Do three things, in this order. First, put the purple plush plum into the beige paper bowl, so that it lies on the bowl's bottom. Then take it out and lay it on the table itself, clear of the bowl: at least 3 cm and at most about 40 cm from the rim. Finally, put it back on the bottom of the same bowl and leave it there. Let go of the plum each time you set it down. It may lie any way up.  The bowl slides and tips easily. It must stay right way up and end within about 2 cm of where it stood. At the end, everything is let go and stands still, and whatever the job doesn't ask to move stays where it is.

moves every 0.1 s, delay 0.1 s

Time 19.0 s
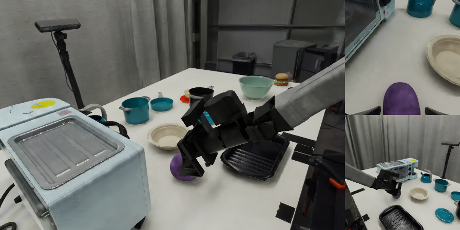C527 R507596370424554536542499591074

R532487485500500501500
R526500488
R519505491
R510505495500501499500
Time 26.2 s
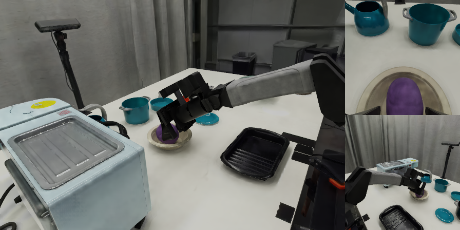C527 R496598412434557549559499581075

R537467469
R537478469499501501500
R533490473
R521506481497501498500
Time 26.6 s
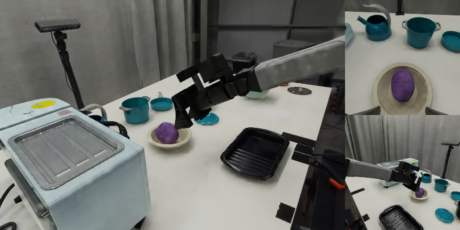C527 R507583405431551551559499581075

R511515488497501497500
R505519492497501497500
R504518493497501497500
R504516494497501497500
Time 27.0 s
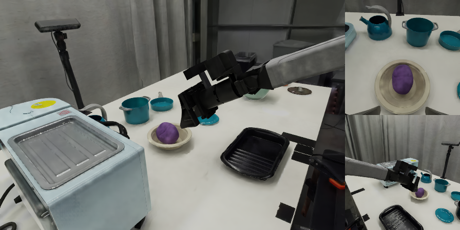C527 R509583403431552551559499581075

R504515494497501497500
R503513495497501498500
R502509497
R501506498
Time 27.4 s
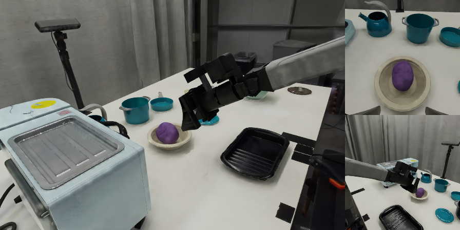C527 R510585402432554550559500581075

R501504499
R501504499
R500504499
R500502499
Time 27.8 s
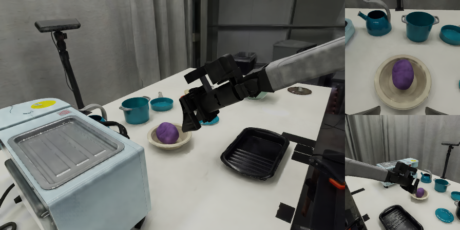C527 R510586402432554550560501580075

hold
hold
hold
hold
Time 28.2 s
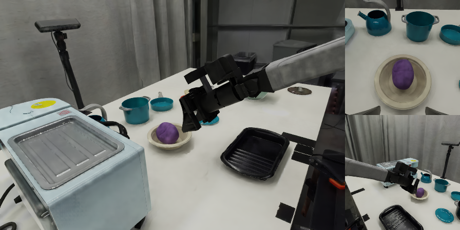C527 R510586402432554550560501580075

hold
hold
hold
hold
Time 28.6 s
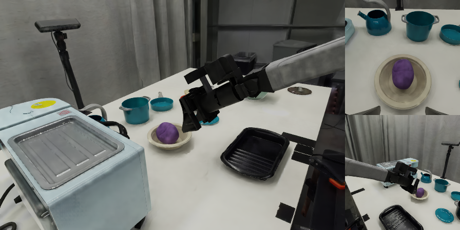C527 R510586402432554550560501580075

hold
hold
hold
hold
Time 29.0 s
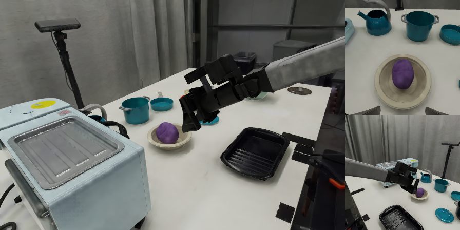C527 R510586402432554550560501580075

done
